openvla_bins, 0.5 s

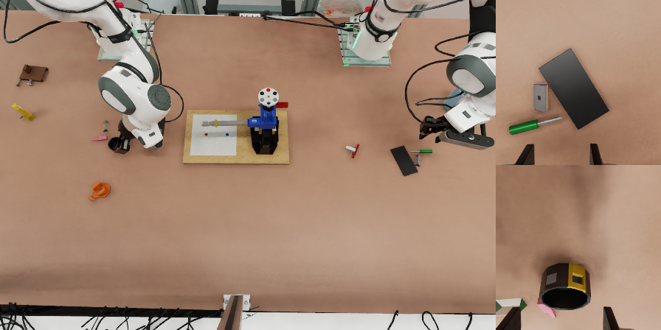R -457 -91 952, -64 25 72, -1 94 -34, 70. L 600 -91 880, -1 32 95, -97 -25 7, 50. Camera 936, 0 -32 -95

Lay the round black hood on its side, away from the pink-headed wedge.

121 131 138 128 128 128 204 128 128 128 128 128 128 144
